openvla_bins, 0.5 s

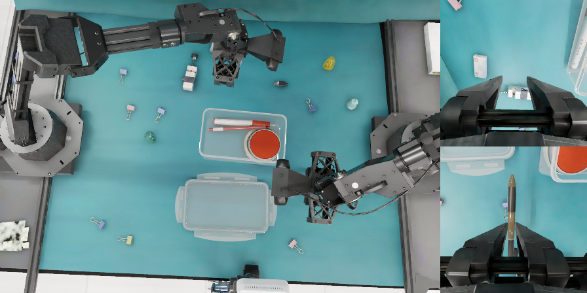R 209 95 888, -8 11 99, 9 -99 12, 10. L 19 -201 943, 1 15 99, -15 98 -15, 37. Camera 969, 0 -24 -97

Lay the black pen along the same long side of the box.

95 93 120 137 135 124 0 121 84 144 118 126 145 189
